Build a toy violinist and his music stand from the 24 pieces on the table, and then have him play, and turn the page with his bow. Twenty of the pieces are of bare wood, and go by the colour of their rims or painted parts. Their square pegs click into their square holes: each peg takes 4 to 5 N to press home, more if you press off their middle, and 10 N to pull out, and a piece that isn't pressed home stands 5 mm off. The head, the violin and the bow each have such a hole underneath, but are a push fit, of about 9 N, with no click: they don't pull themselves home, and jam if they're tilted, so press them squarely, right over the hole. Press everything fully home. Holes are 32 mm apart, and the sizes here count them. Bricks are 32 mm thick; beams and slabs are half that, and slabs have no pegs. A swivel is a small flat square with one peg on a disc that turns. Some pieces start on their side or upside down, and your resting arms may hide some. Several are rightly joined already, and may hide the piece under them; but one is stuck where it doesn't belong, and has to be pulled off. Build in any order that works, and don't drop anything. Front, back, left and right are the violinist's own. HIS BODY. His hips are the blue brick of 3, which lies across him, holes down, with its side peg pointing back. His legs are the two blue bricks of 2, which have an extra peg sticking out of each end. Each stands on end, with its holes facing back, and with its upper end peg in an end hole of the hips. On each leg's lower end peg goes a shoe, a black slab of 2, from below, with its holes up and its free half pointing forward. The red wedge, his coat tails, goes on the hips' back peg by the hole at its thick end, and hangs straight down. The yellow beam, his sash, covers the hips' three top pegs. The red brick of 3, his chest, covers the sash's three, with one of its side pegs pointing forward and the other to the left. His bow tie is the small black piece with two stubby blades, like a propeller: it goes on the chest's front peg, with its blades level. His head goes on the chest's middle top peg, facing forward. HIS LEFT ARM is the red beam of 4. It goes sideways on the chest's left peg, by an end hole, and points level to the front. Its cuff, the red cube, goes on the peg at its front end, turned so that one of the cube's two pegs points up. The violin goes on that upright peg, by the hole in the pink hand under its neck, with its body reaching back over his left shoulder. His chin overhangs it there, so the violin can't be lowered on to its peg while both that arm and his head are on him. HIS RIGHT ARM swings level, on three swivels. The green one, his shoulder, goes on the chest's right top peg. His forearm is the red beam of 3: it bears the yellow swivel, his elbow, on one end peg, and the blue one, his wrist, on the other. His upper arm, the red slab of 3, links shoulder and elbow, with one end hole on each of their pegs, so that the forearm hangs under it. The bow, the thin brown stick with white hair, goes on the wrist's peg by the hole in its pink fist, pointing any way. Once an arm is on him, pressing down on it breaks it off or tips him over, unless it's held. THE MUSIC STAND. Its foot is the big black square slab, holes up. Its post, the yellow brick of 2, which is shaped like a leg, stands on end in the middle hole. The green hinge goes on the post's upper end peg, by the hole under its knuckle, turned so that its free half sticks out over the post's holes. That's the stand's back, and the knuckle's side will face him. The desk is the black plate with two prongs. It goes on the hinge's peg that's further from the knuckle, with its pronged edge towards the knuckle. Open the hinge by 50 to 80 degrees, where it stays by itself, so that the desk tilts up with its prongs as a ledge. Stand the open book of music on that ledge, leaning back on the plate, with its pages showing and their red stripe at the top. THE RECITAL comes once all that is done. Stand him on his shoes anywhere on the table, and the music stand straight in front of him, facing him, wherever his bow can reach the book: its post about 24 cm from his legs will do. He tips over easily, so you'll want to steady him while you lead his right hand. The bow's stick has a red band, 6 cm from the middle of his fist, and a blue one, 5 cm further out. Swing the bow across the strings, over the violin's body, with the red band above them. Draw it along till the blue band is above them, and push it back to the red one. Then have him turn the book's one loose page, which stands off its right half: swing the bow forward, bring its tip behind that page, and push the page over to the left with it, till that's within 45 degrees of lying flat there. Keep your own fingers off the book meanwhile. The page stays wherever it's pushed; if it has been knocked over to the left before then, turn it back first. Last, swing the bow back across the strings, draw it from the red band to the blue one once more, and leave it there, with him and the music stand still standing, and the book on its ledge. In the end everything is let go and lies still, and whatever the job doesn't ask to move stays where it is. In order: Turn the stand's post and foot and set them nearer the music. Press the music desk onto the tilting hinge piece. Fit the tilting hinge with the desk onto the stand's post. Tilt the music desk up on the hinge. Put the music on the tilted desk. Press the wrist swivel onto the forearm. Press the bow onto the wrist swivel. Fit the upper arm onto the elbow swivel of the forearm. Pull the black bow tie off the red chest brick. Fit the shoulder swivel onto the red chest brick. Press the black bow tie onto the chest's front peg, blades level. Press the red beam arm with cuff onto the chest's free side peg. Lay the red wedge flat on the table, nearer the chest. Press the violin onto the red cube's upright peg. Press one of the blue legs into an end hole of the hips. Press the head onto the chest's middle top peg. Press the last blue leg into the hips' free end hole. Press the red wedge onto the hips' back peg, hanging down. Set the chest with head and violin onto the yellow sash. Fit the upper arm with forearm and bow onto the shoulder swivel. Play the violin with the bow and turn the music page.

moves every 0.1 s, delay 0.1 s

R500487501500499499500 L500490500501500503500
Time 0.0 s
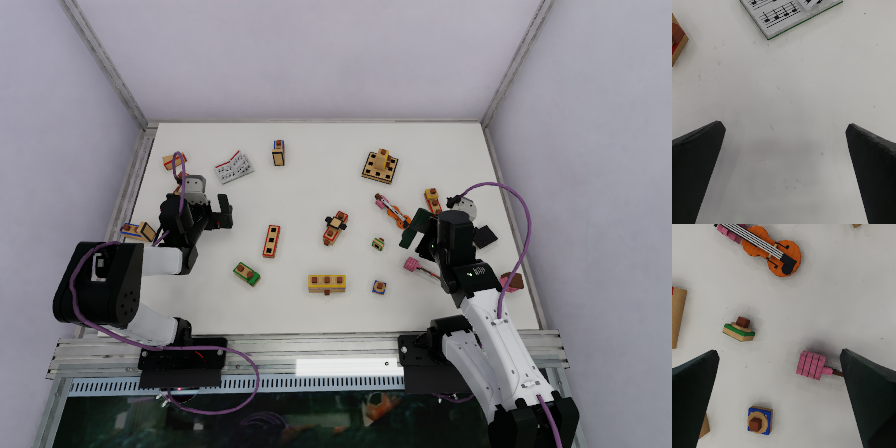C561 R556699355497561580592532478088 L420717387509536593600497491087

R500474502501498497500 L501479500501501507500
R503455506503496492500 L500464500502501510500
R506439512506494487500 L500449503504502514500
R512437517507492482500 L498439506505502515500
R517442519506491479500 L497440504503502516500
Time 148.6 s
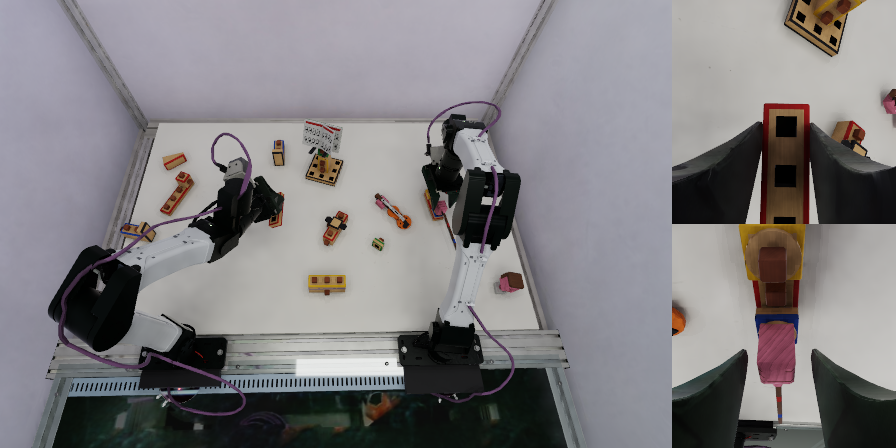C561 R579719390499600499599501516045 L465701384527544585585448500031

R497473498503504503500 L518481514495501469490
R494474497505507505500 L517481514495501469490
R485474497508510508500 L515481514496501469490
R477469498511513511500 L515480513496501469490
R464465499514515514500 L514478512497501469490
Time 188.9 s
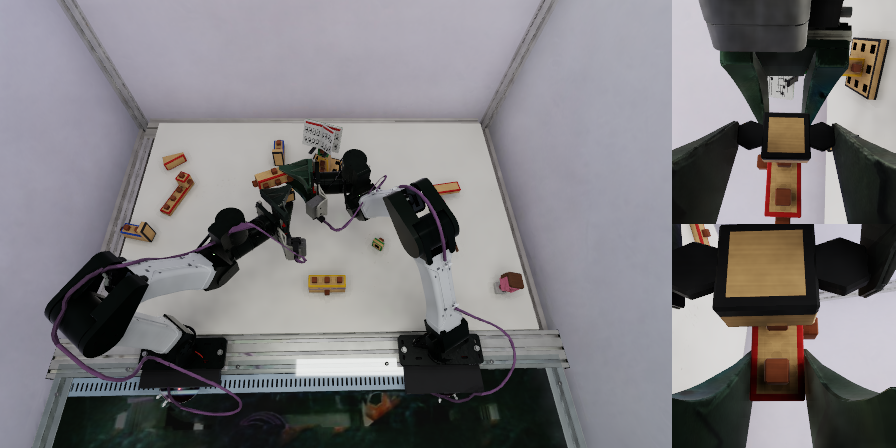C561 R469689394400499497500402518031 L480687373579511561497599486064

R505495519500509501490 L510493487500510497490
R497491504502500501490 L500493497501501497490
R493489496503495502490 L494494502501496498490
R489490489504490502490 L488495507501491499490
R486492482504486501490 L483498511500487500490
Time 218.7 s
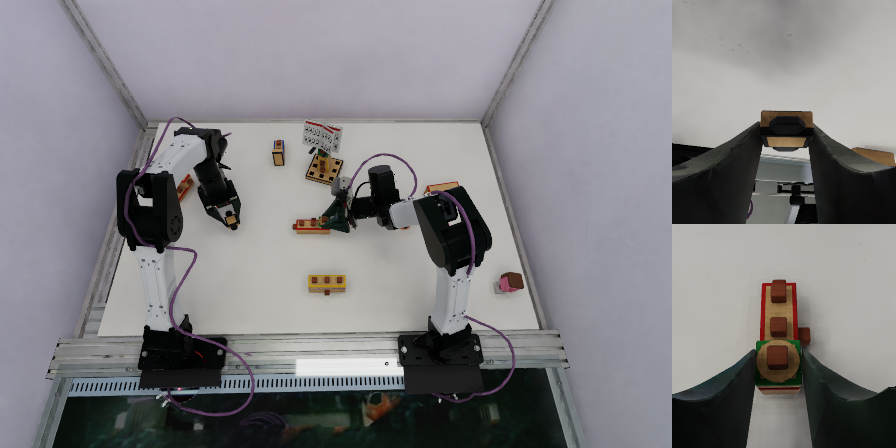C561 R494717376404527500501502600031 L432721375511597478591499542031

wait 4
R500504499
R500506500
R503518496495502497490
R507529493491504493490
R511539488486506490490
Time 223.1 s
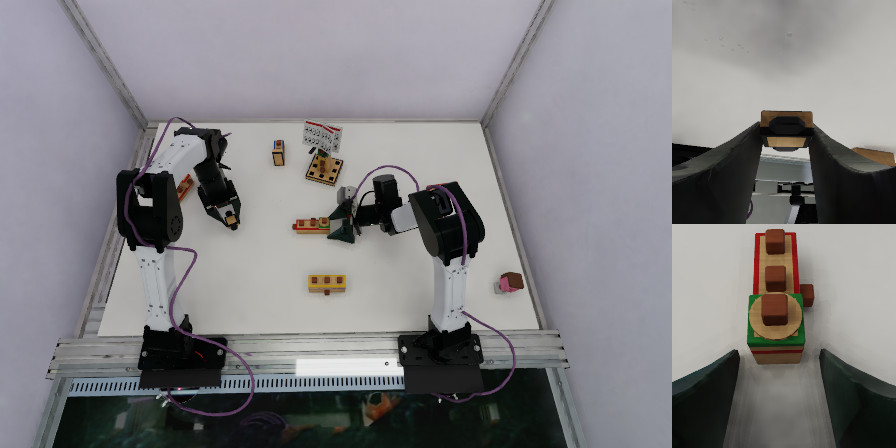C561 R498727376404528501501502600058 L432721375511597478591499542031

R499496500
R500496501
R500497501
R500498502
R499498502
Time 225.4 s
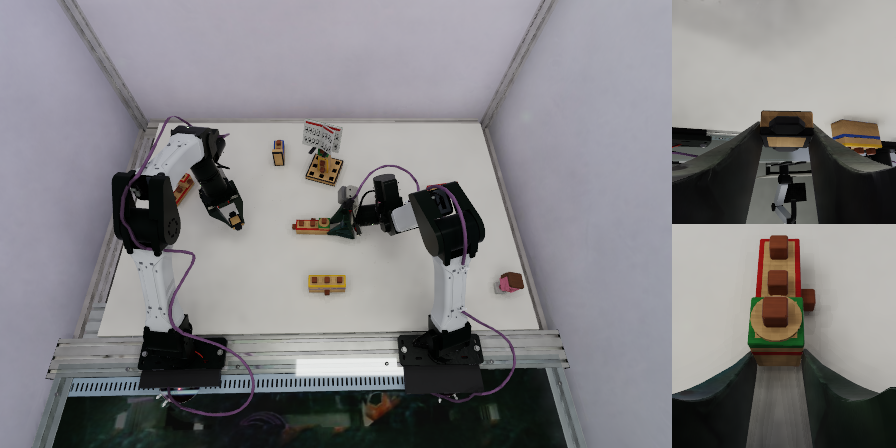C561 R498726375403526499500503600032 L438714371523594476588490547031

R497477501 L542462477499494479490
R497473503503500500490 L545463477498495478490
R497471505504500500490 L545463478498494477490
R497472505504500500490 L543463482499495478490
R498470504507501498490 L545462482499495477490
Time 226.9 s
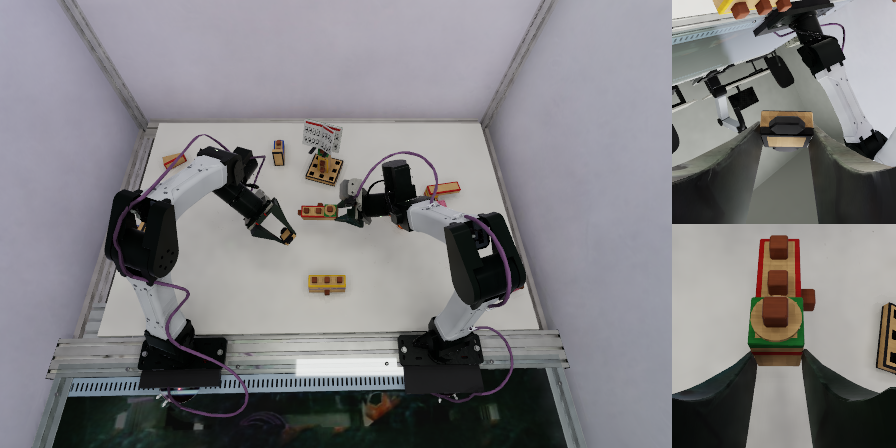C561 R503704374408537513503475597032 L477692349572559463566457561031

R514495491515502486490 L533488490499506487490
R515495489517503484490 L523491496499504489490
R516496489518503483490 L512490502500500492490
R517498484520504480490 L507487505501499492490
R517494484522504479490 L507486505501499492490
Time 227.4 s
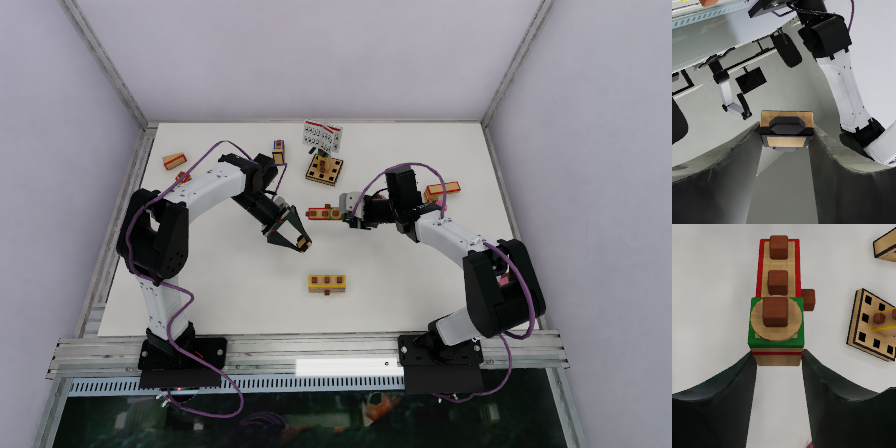C561 R508701370415547524500456590032 L486692344573553457568454557031

R516494485523505478490 L506486504501499492490
R517497486522505477490 L505487504501499493490
R516500487521506476490 L504490503502499495490
R517501488520507476490 L503493502502500497490
R516501489519507477490 L501494502
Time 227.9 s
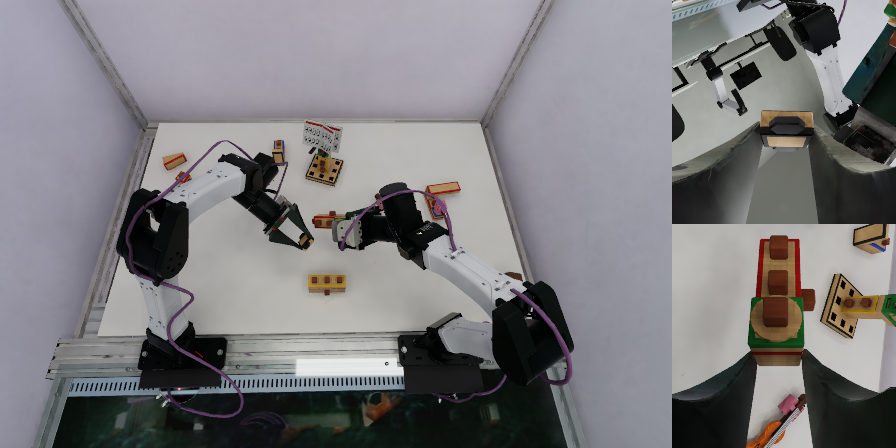C561 R510697362427556538490435575032 L487690345576549457564450558031

R516501490519508478490 L500495501
R515500492518508479490 L500497500
R514500493517508480490
R514499494517508481490 L499500498
R513498494517508481490
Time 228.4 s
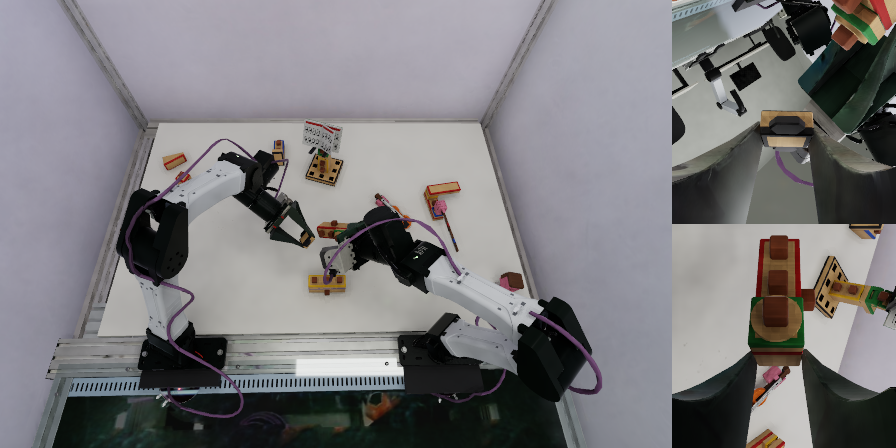C561 R511698355440562550476426563032 L488689345577548458564449558031

R512497492518509481490
R511495492518509481490
R511495491519510480490
R511494492520510479490
R510495491520511478490
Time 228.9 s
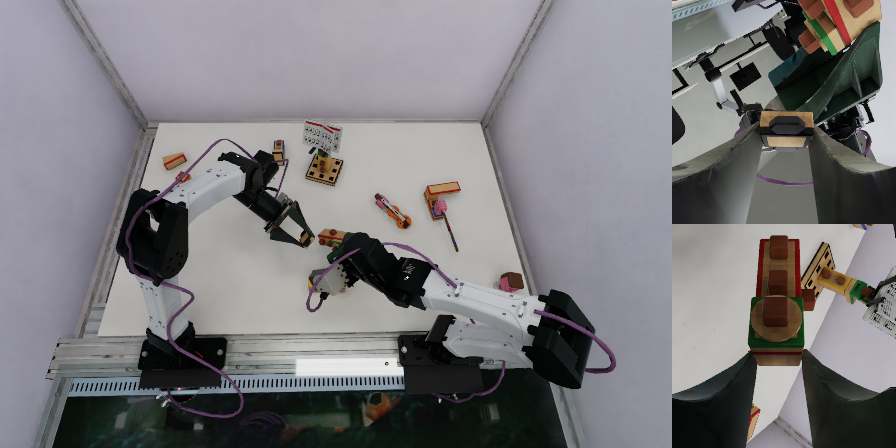C561 R509698349452563561461422549032 L488689345577548458564449558031

R509496490521512477490
R507493489522513477490
R503486489524513478490
R497478490525514480490
R493472490526513481490
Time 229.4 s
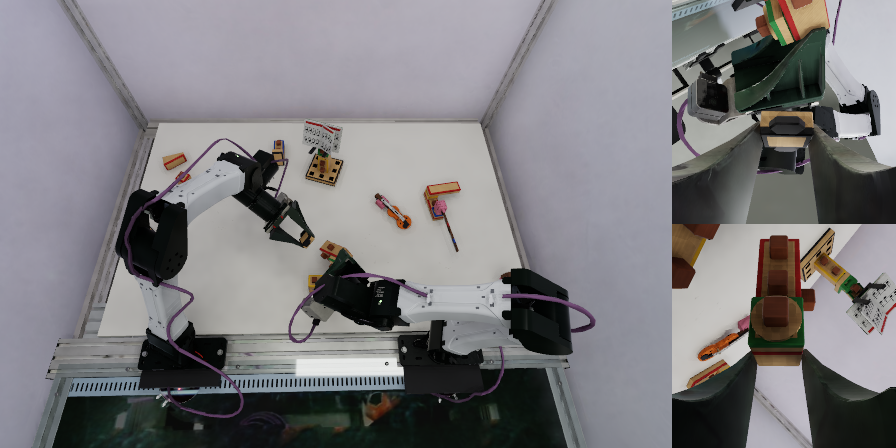C561 R507702341472562573439429536032 L488688345577548458564448557031

R491470492525512484490
R494470494523511487490
R497471497520510490490
R499471500517508493490
R499472502514506496490
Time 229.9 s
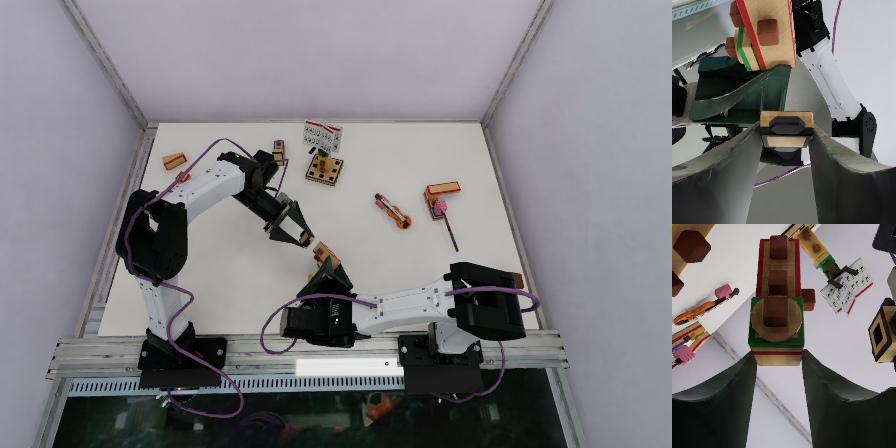C561 R500699336487553584429436530032 L488688345577548458564448557031

R499473503512504497490
R498473503511503498490
R496475503510503498490
R496476502510503498490
R496477502510502497490
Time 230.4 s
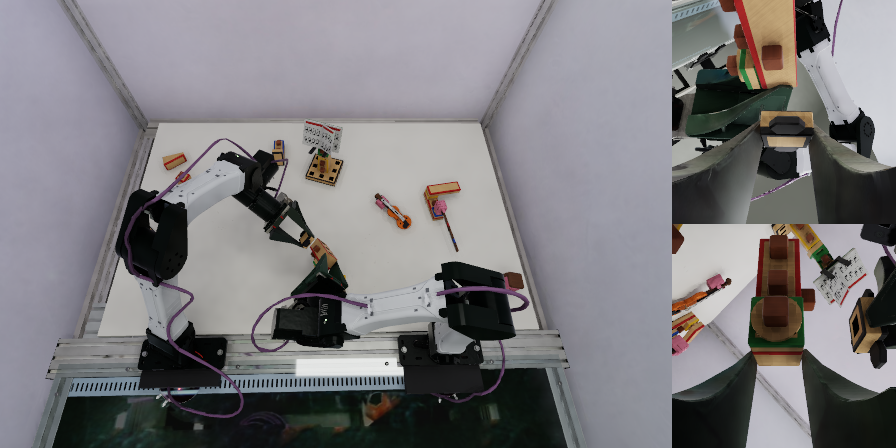C561 R498696336490551585429436530032 L487688345577548458564448557031

R499479502510502497490
R501481502510502497490
R502482502510502498490
R502482502510502498490
R502482502510502498490
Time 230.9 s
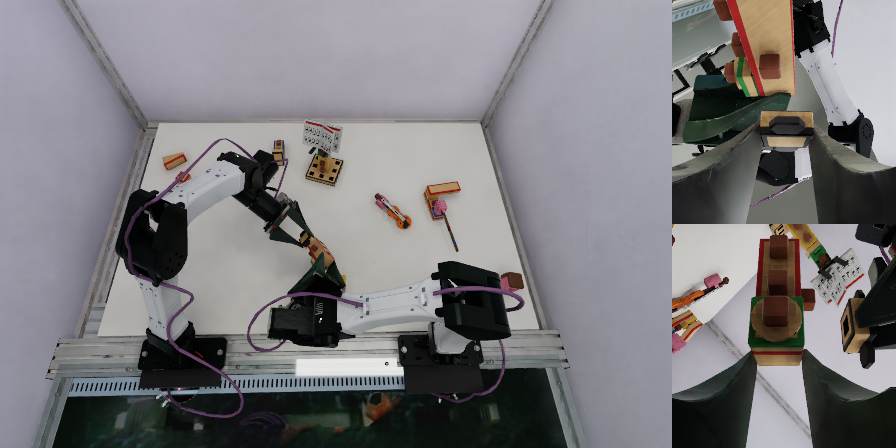C561 R497695336491551585429437530032 L487688345577548458564448557031

R502482502510502498490
R502483502510502499490
R502486502508501499490
R503489503507501499490
R502493502505501500490
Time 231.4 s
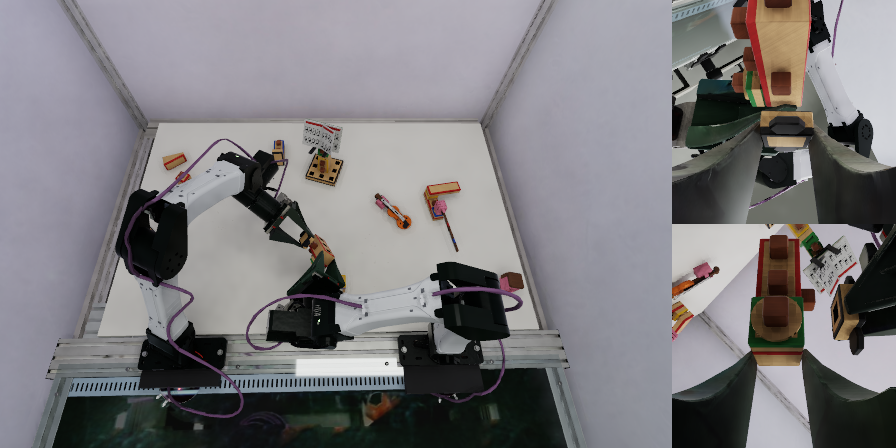C561 R497692336492546588428436527031 L487689345577548458564449557031

R501495502
R500498501
hold
hold
hold
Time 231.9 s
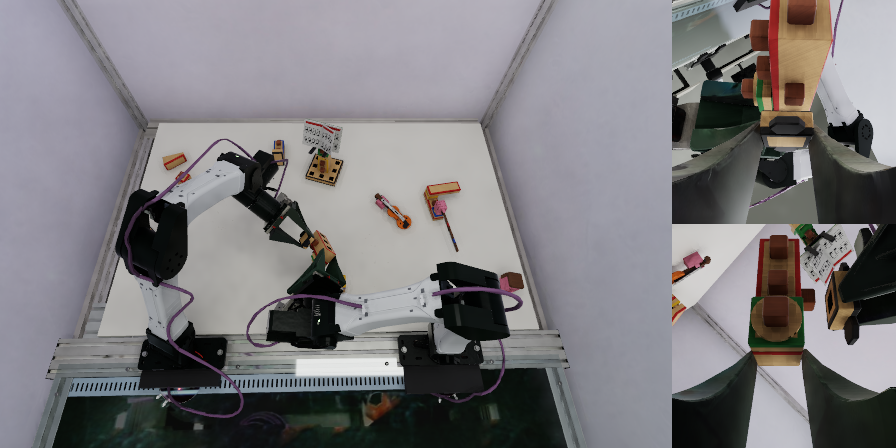C561 R497690337493542590428435525031 L487689345577548458564449557031

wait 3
L502501502
L504502504
L504502505
L504502505
L504503505
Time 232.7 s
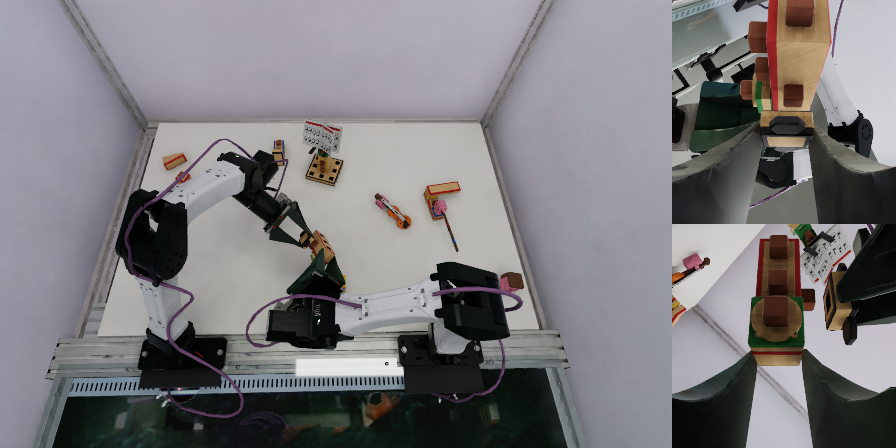C561 R497690337492542590429434525031 L487689345577548458564449557031

L504503505
L505503505
L504503505
L504503505
L504503505
L504503505
L504503505
L504503504
L503502504
L503500503
L502498501
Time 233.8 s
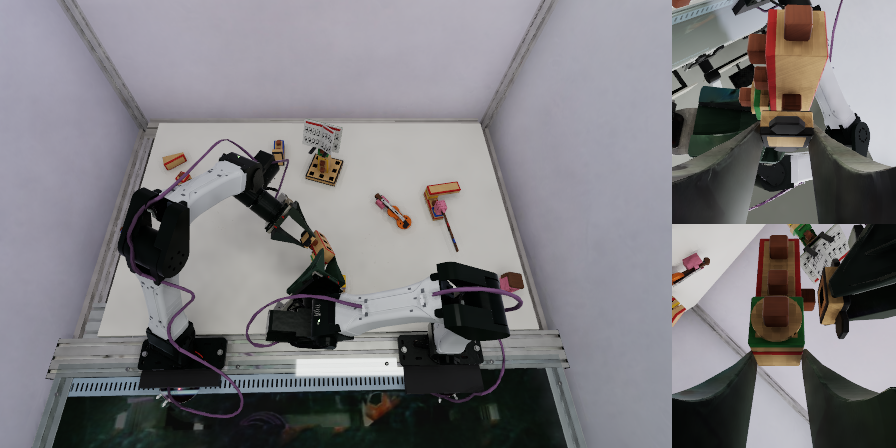C561 R497690337492542590429434525031 L488690346577549458564449558031

L501498500
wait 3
L500499499
L501500499
hold
hold
L501501499
hold
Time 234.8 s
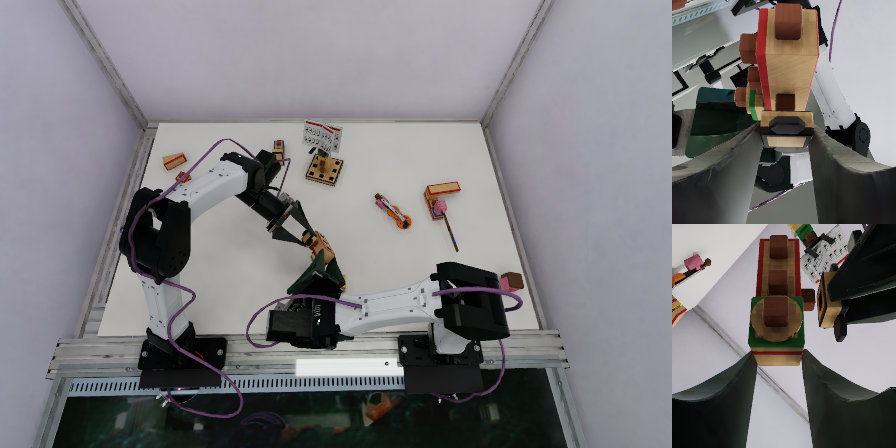C561 R497690337492543590429435525031 L489690346577549458564449558031

L502502499
L502502498
L502503498
L501503498
L501504498
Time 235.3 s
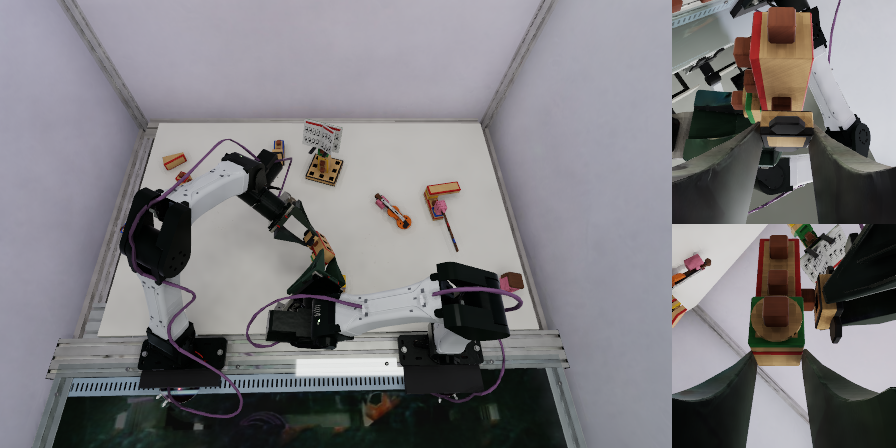C561 R497690337492543590429435525031 L490690347577549459563448557031

L501504497
L500504497
L499504497
L499504497
L498504497
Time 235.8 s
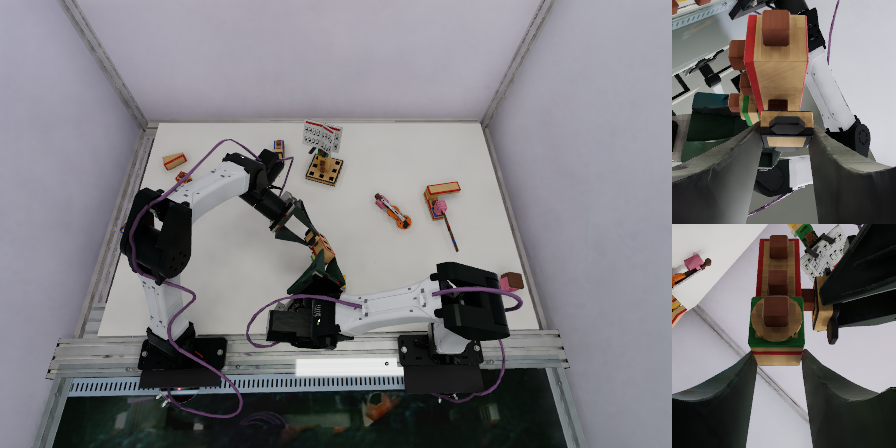C561 R497690337492543590428435525031 L490690347577549459563447557031

L498504497
L498504497
L499504497
L499502498
R500498500 L499501498
R500497500
R500497500
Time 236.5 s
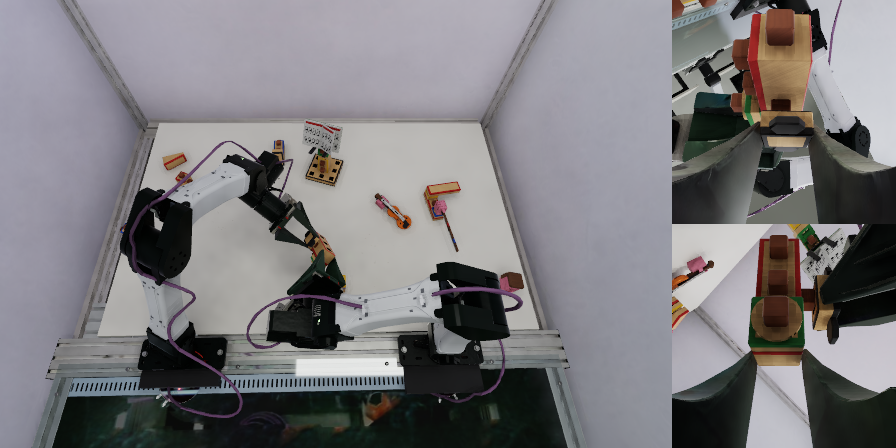C561 R497691337492544589428435526031 L490691346577549459564449558031

R500497501
R500497501
R500497501
R500497501 L496494502
R500497501 L491490505502500501490
R500497501 L490490505
R500498500 L490490506
L493491507504500500490
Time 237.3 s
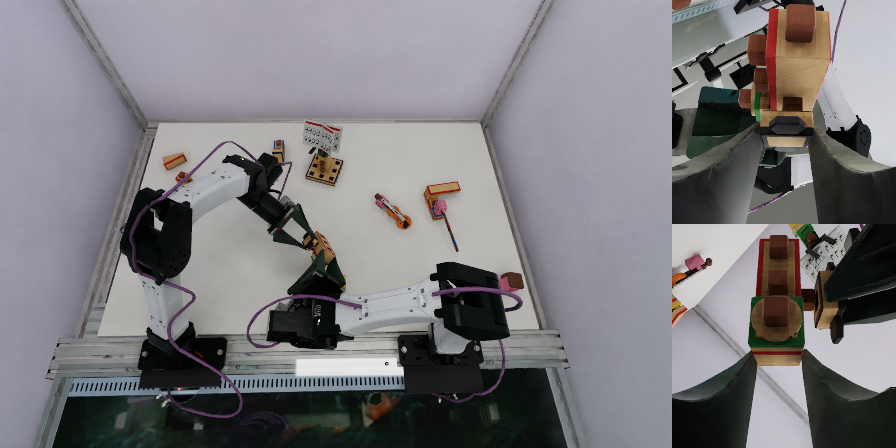C561 R497690337493543590428435525031 L489691345576548457565451558031

L495492507504500500490
L499494505504500499490
L502495504504500499490
L503496504504500499490
L503497505505500499490
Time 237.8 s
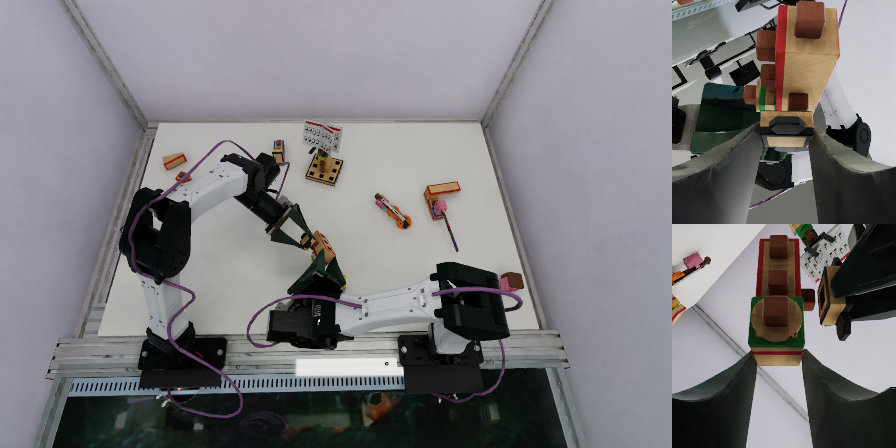C561 R497690337493542590428435525031 L488690345576548457565451559031

L503497506504500499490
L503497505504500500490
L502497504503500500490
L502497504503500500490
L502497505503499500490
L502497505503499500490
L502497504503500500490
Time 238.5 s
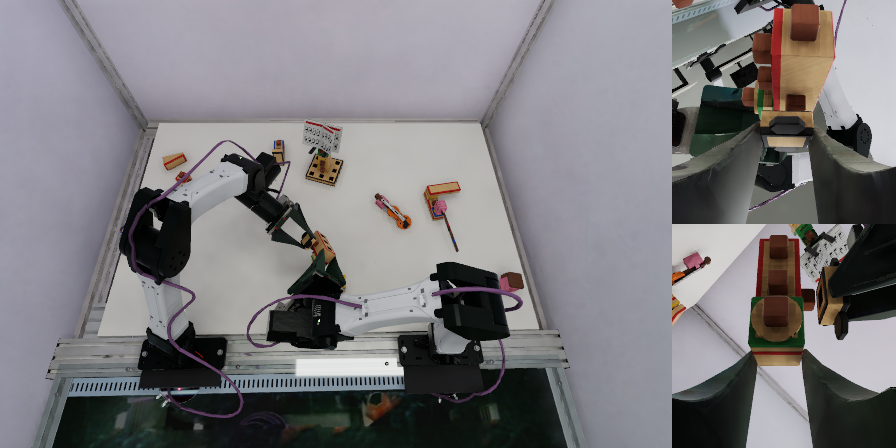C561 R497690337493542590428435525031 L488691345576549457564450558031

L501496503503500500490
L501496503
L501496502
L500497501
L500498500
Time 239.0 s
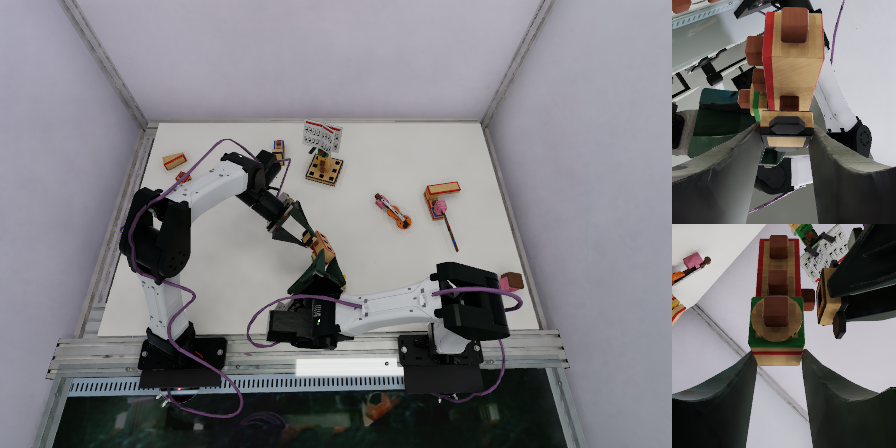C561 R497690337493542590428435525031 L489690346576550458564449557031

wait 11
L501500500
L501501499
L502501499
L502501499
L501502500
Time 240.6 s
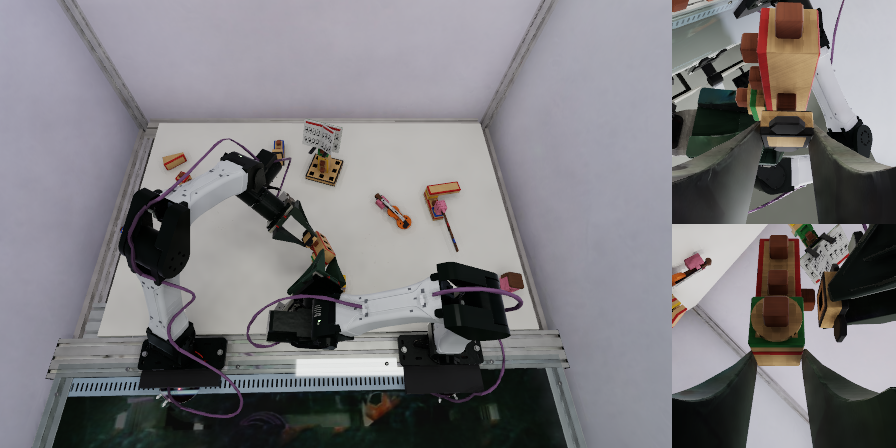C561 R497690337492543590428435525031 L489690346576550459565449557031

L501502500
L501502500
L502503500
L502503499
L502504498
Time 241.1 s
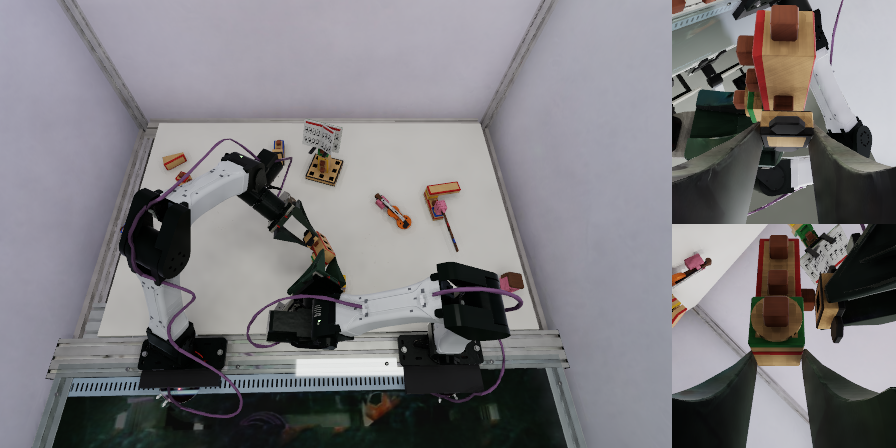C561 R497690337492543590428435525031 L490690346576550459564448557031

L502504498
L501505498
L500505497
L500505497
L499505497
